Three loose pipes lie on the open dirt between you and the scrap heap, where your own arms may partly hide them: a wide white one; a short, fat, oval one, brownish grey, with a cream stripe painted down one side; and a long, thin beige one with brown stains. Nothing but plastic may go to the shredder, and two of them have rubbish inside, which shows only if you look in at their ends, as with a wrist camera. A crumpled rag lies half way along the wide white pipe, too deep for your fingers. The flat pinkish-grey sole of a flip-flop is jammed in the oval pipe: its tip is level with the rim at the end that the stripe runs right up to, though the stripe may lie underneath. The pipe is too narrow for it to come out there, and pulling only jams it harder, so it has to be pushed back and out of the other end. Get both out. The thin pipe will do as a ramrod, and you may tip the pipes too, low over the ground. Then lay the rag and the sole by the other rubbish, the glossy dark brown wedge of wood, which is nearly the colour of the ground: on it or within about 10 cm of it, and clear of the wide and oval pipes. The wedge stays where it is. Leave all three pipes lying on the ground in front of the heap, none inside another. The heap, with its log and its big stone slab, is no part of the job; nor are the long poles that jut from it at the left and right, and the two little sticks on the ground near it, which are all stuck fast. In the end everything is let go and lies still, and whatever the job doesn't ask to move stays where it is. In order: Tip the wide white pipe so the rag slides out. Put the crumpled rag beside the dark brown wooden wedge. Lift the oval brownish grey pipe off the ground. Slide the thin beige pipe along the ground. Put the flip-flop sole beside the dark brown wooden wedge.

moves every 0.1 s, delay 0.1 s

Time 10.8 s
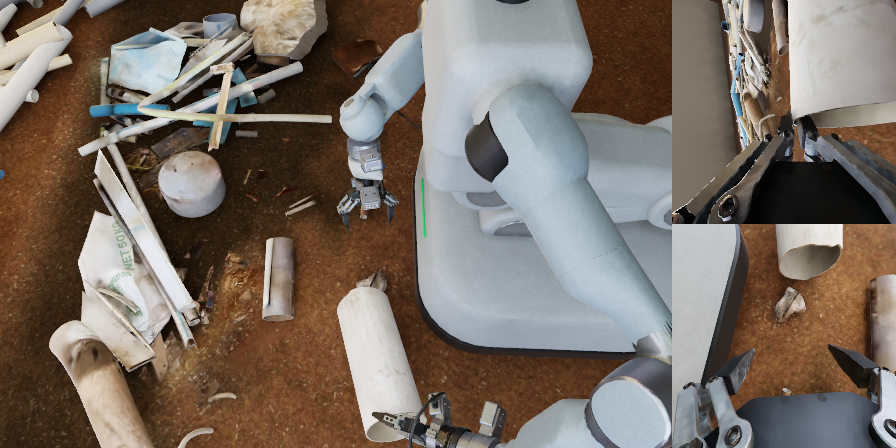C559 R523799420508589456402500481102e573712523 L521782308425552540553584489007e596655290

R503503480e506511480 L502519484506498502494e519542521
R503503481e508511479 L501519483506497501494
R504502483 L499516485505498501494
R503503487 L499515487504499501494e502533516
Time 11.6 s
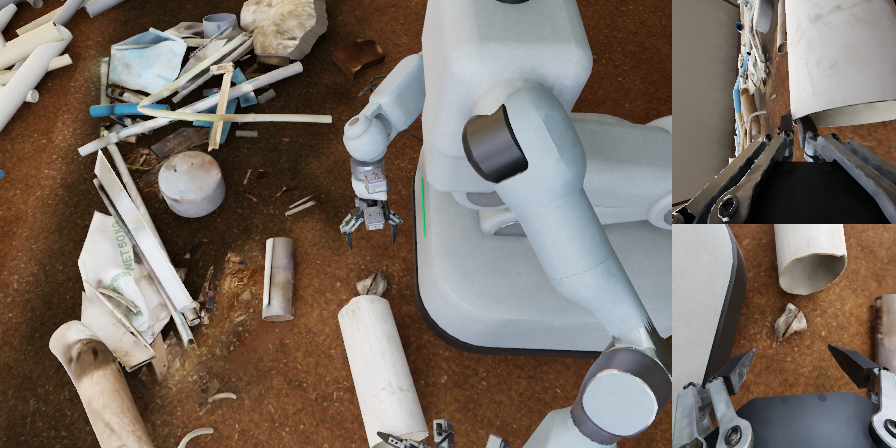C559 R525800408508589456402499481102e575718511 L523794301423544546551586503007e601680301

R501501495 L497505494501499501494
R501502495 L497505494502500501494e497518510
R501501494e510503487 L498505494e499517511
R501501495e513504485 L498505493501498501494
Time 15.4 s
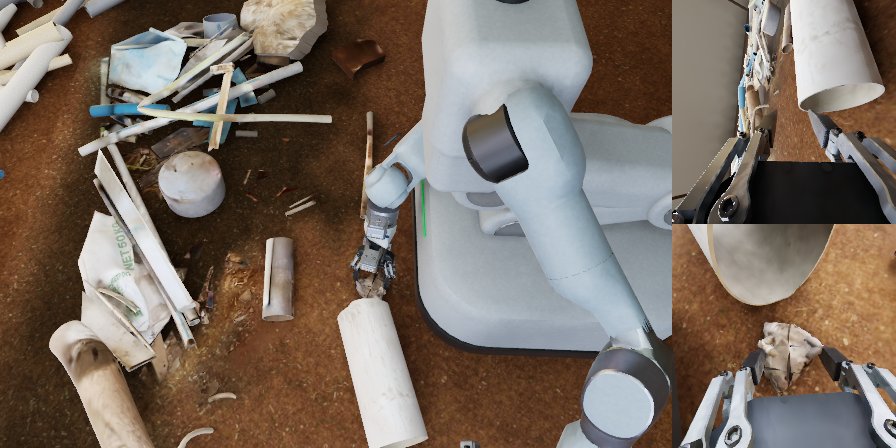C559 R524824393490588454404504527069e595722482 L534788292422541547550586507044e601680301

R495477505
R490470506
R490472504
R491477505
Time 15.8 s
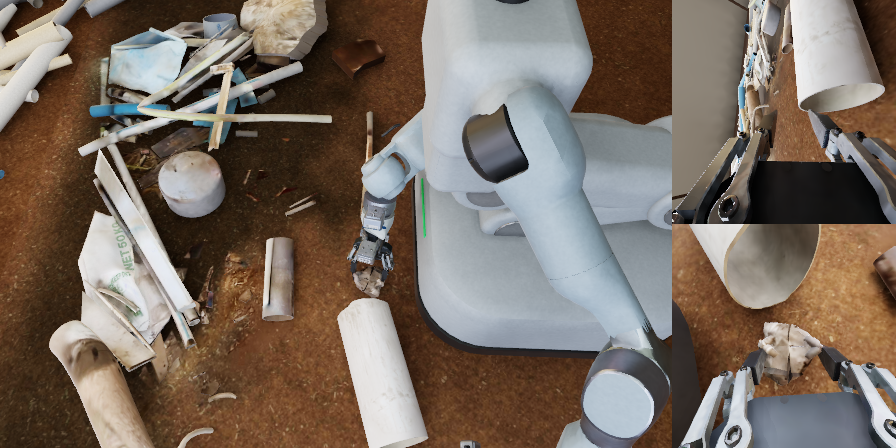C559 R522816395491588454404504527069e595721485 L534788292422541547550586507044e601680301

R491481504
R492484503
R492488503
R493491503
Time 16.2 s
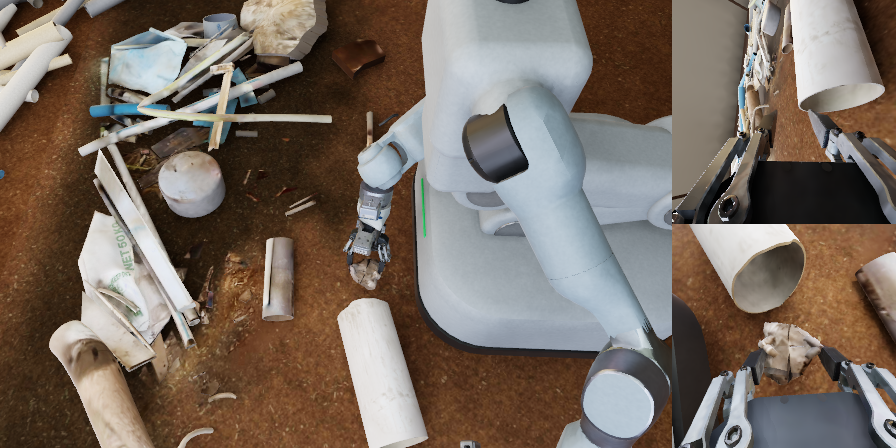C559 R519810397491588454404504527068e595721487 L534788292422541547550586507044e601680301

R493492504
R494492504
R494492504e503499497
R494493503e504499495
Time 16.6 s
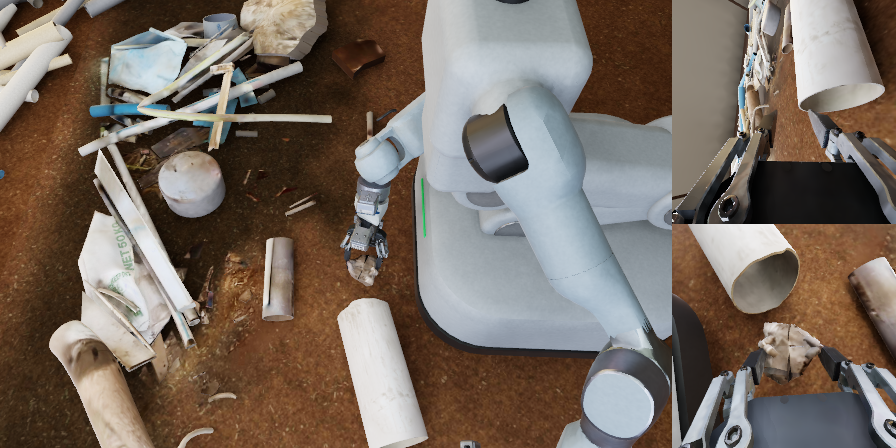C559 R518807399491588454404504527068e594721489 L534788292422541547550586507044e601680301

R496494501
R498496500
R499498499
hold
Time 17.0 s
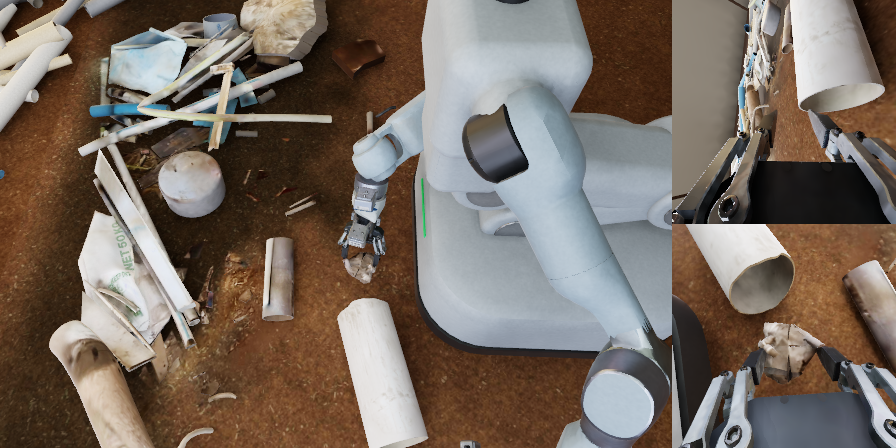C559 R516806399491588454404504527068e595721488 L534788292422541547550586507044e601679301

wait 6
R500498513500502500490 L496489503500500497500
R500497526500504500490 L493478507500500494500
R500498536501506500490 L490470514501502493500
R499497537501506501490 L489471519501502492500
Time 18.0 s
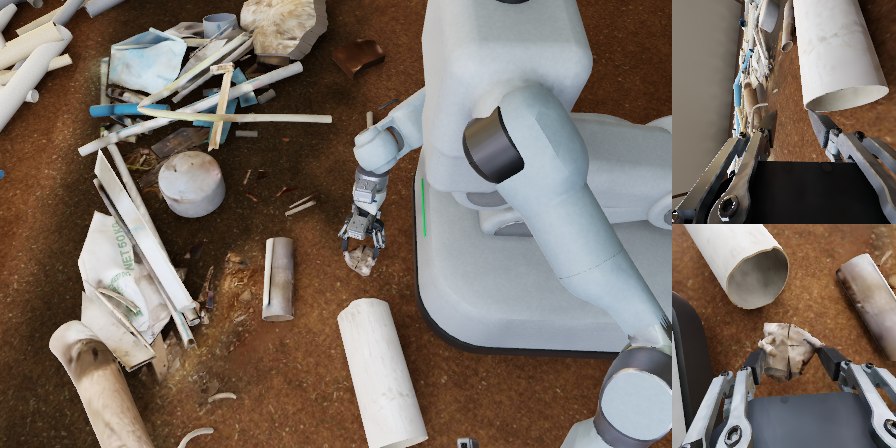C559 R516805406489588454405504531068e598719490 L532784293424546546555583507044e603669298

R500497537500506501490 L488471520501502492500e480440474
R500498524500504500490e516492501 L492481515501502495500e472457476
R500499525501504500490e515492499 L495495523501503493514
R499496529500505500490 L493500526501501491514
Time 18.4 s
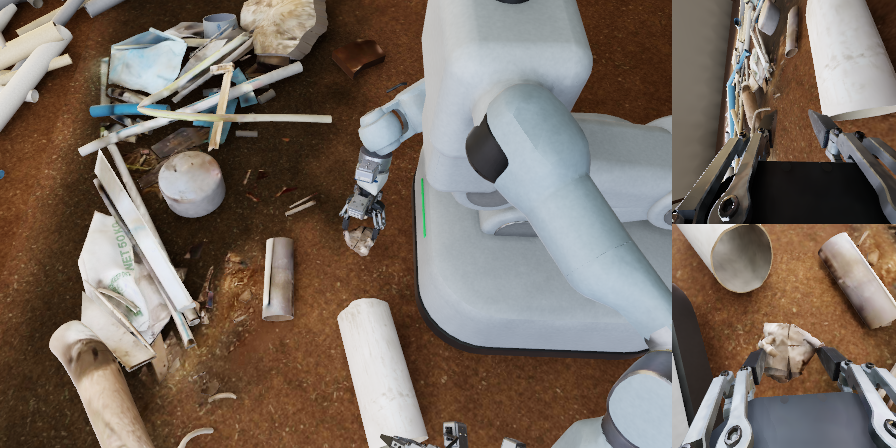C559 R516804418485588455407503537068e605715495 L527775298429553546563578507046e597650289

R500498538501506500490 L482494531502502492510e464471484
R499498526500504501490 L487495522501502495500e464479486
R500498525500504501490 L491501526501503494514
R500497532500506500490 L488505527500501492514
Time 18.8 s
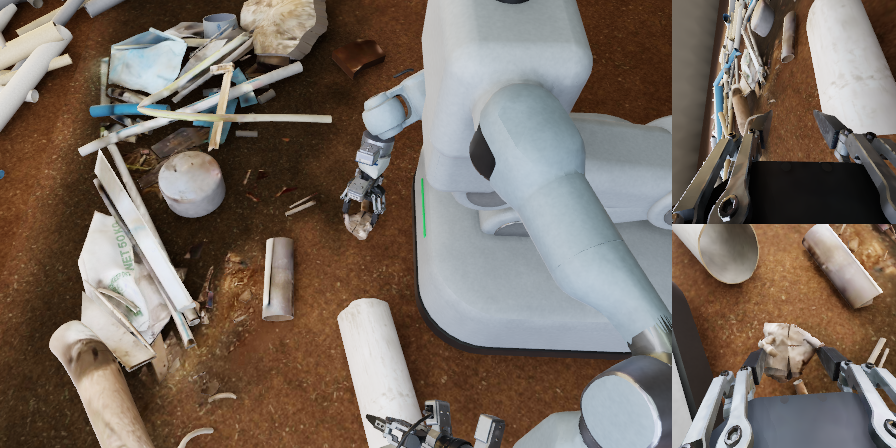C559 R516803429482588456410503543068e610711497 L522774306435560547570571507060e587641285

R499498540501506500490e515488504 L478502533501501492509
R499499526501504500490e511493499 L485500524501501495500e479493495
R500498525501505500490 L486500524501502495514e480494496
R500497530500505500490 L485504527501501492514
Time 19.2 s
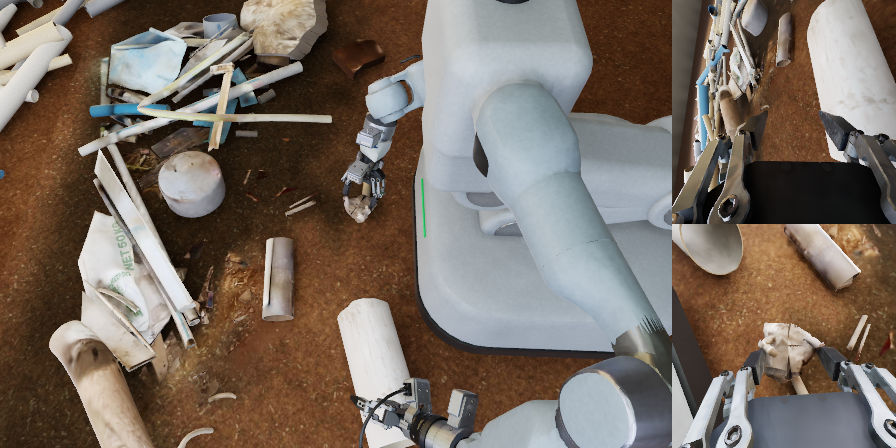C559 R516802442479588458413503549068e615707499 L516776316442566548577563506072e580638283

R500497539501506501490 L478502533501501493510
R500499527501504500490 L485500523501501496500
R501499526501504500490 L485500523501501495514
R499497532500505500490 L484504525500501492514
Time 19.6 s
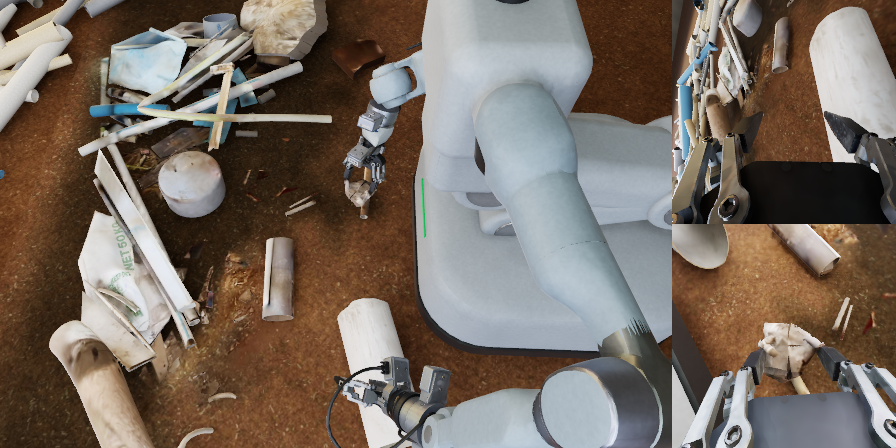C559 R516801453476588460417502555068e618703501 L509778325449572548584555506086e575638282

R500497540501506500490 L477500533501502493510
R500498526501504500490 L484499522501501496500
R501499525500504500490 L484500521501501497500
R500497531500505501490 L484504523500501494500
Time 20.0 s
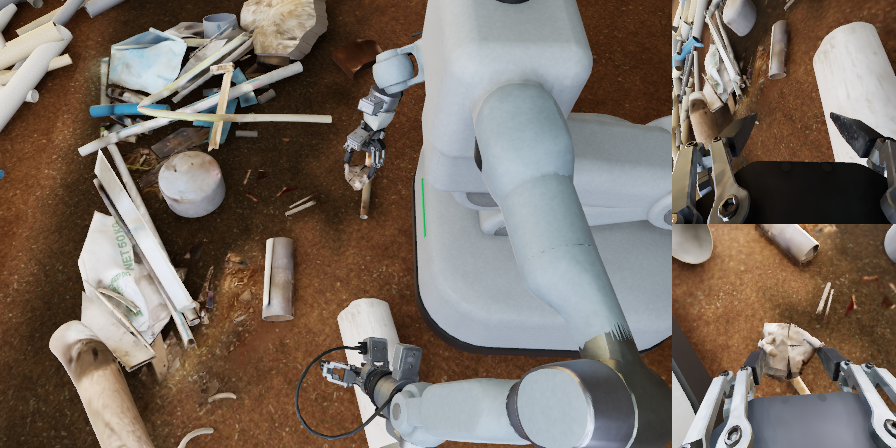C559 R515800465473588462421502561068e621700503 L503779335457576549588546506097e569639281

R500499541501506500490 L480503530500502493500
R501500526501504500490 L485501520500501496500
R501499527501504500490 L486501520501501497500
R501498531500505500490 L486505521500501494500
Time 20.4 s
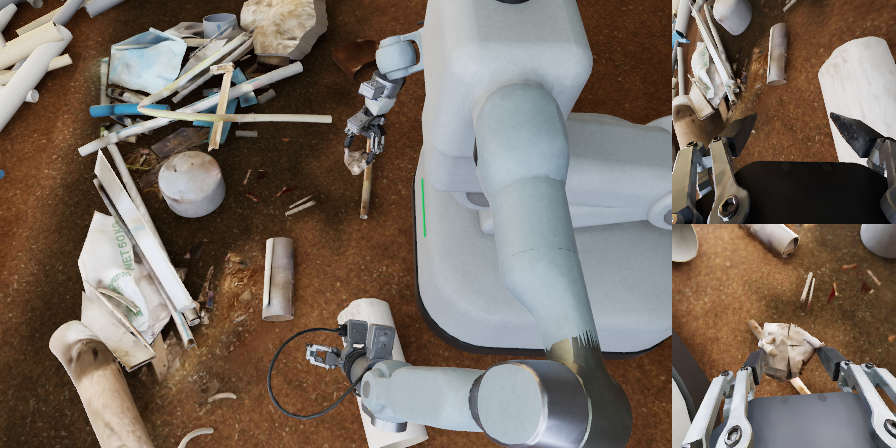C559 R515799477470588464425501566068e623698504 L497781344464579549592539506097e559641281

R500498540501506500490 L483505526500502494500
R501500527501504500490 L487502518500501497500
R501500527501504500490 L489503517500501497500e483506503
R500499531500505500490 L488506519500501495500e477508505
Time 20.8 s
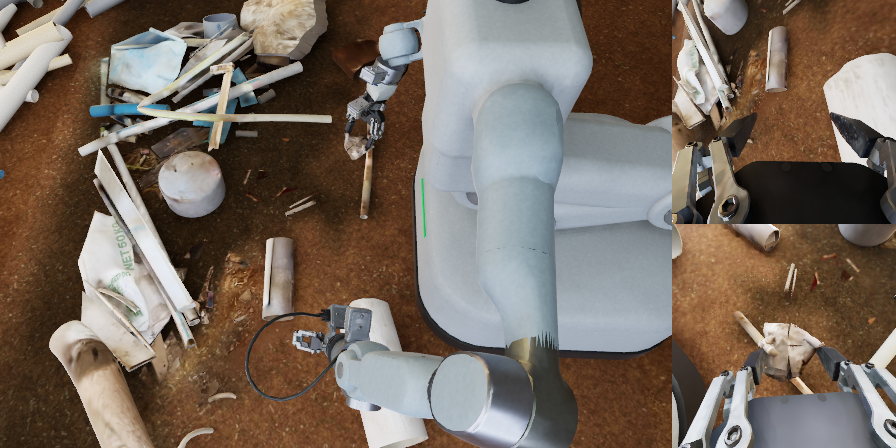C559 R515798489467588466429500571068e624696505 L492783352470582549595532505097e547642282

R499499540501506499490 L483506524500501495500
R500499527500504499490 L489505513
R498500526500504500490 L491505513500501498500
R497500531500505501490 L489508515500500496500
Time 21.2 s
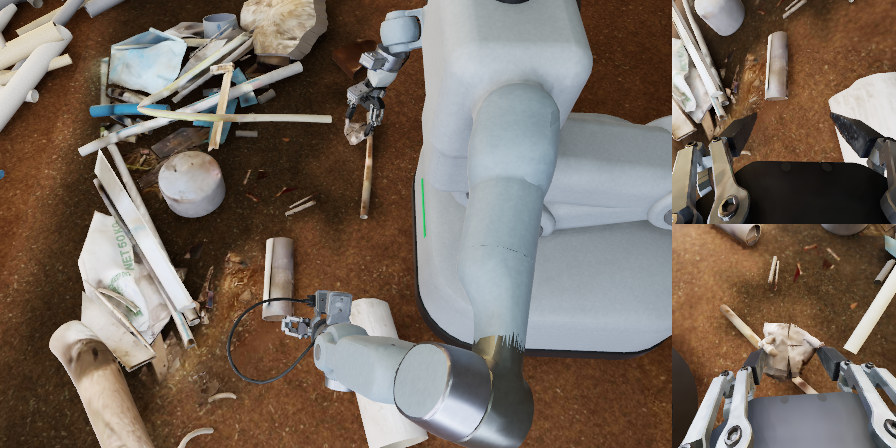C559 R515797501465588468434501575068e623695507 L487785359476583550597526504097e537645285

R496500540501506500490 L485507521500501496500
R497500526501504500490 L490505512
R494501526501504500490 L492506511500501498500
R493502531500505500490 L490509513499500496500
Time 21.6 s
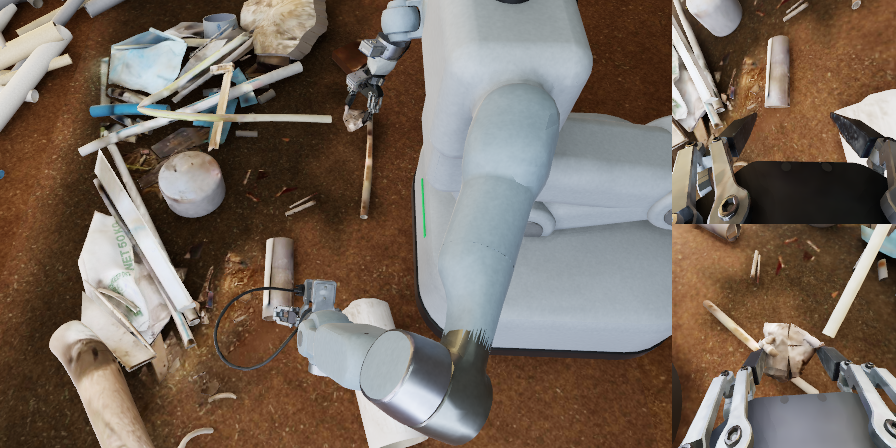C559 R514797512463588471439500579068e622696509 L483787366480584550598521504097e528648288

R492501539500506501490e491500514 L486508518499500496500
R495501525500504501490e495499510 L490505511e490508506
R496503526501504500490 L492506509500501499500e492509505
R492503531500505500490 L491508511500500498500
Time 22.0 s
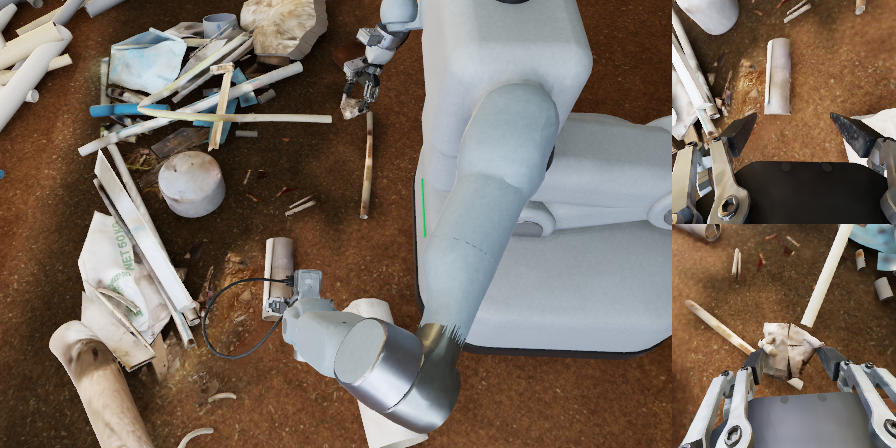C559 R513798524461588473444500583068e619696512 L480790372484585550599516504097e521651292

R490503539501505500490 L488508516500500497500
R493502525501503500490 L492506510
R493503524500504500490 L492506508500501499500
R490505529499505500490 L492508510499500498500
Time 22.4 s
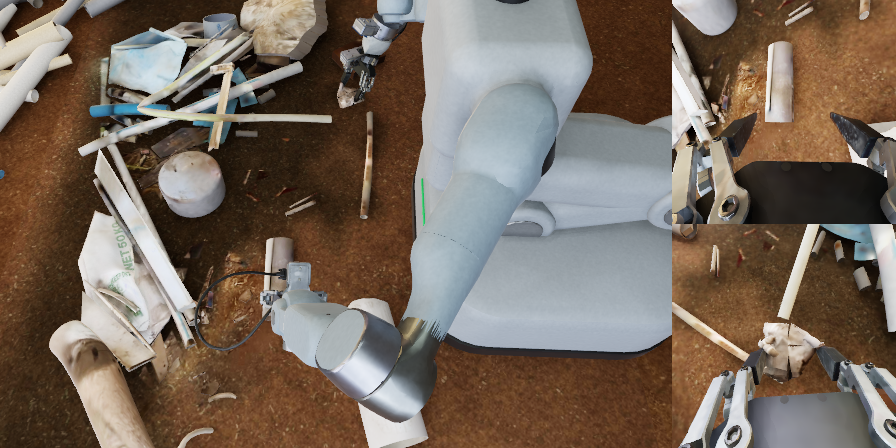C559 R510799535460588476449500586068e615698515 L477792377488586550599512504097e516654295

R488505538500506501490 L489507514500500498500
R492503525500504501490 L493504509
R492504524500504500490e488501512 L493505506500500499500
R489505530500504500490e483501515 L493507509499500498500
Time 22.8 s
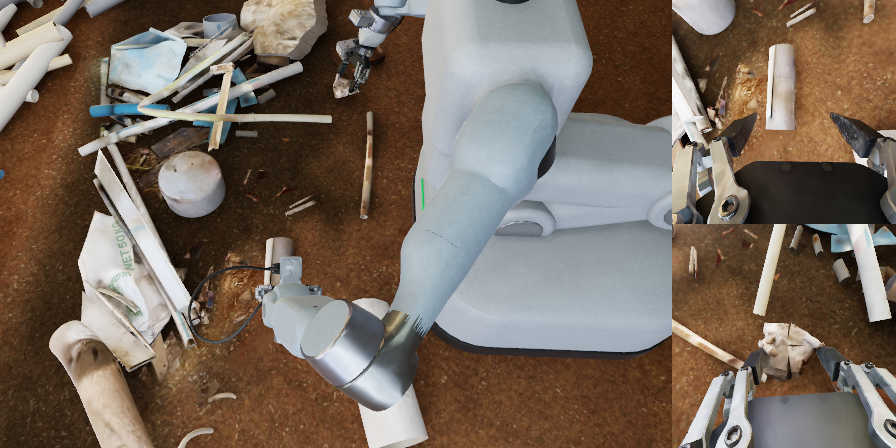C559 R507801546458588478455500589068e610700519 L474795382490586550599509504097e511656299

R487507537501505500490 L491507513499501498500
R492506523500504500490 L493504508
R492505522500503500490 L493504506500500499500
R490506528500504500490 L494506507
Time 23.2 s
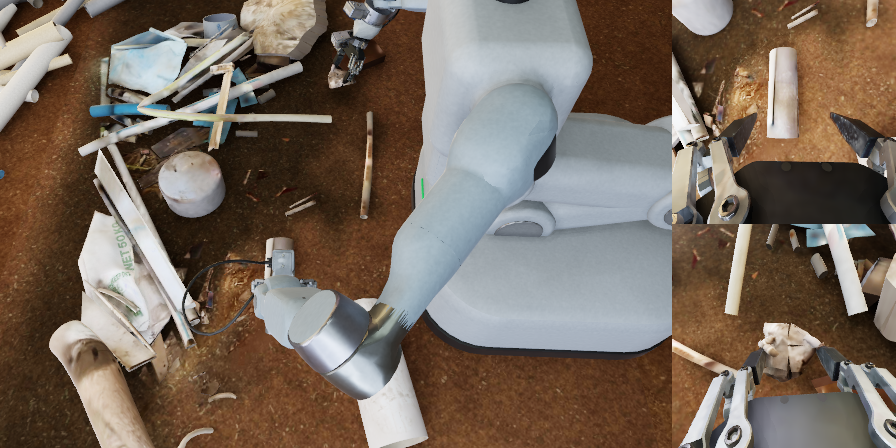C559 R503803558457588481460500592068e604701523 L472796386493586550600507503097e507658303

R487506536500505500490 L492506510500500499500
R491505523499503500490 L494504506
R493512520499503500490 L493504505500500499500
R492521522500503500490 L494506507
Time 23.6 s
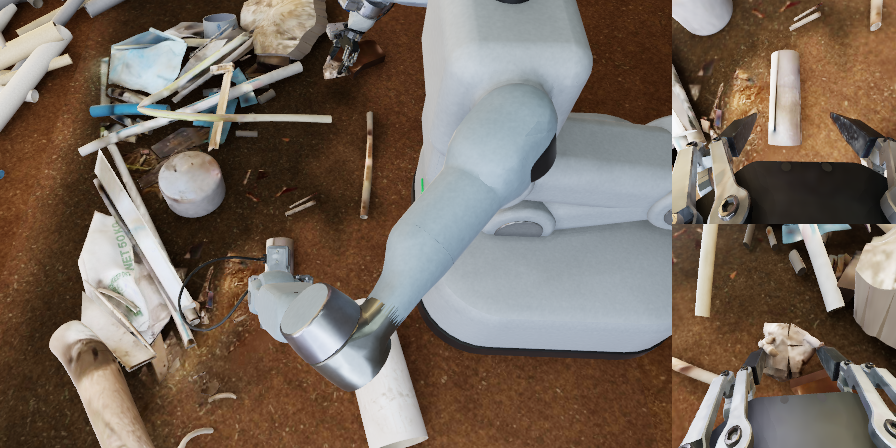C559 R500805569456588483464500593068e596702527 L470798389494586550600505503097e504660306

R492521524500503500490 L493505509500500499500
R494526518 L494505509500500498500
R497533513 L492505508
R499526507 L493504505e499507504
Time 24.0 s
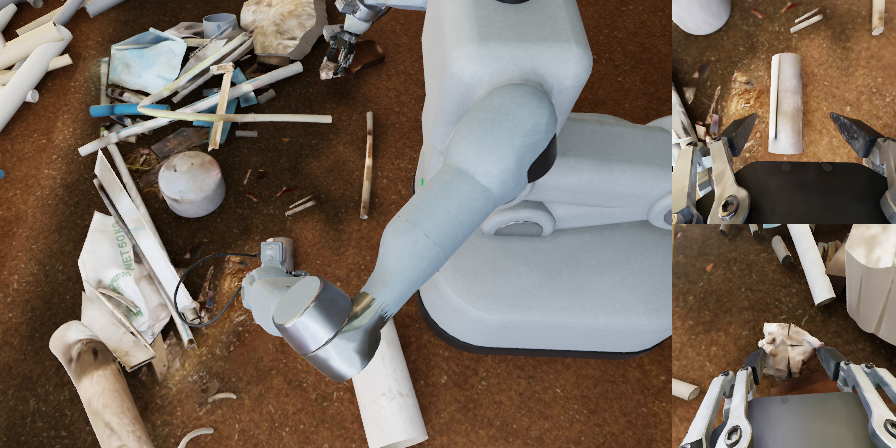C559 R497815576455588484466499594068e585704529 L468800393497586550600502503097e502662309

R499519504 L495503504499500499500e499507504
R498518503 L495504506
R499512501500501499520 L493504507500500499500
R501505500500501499520 L495504506
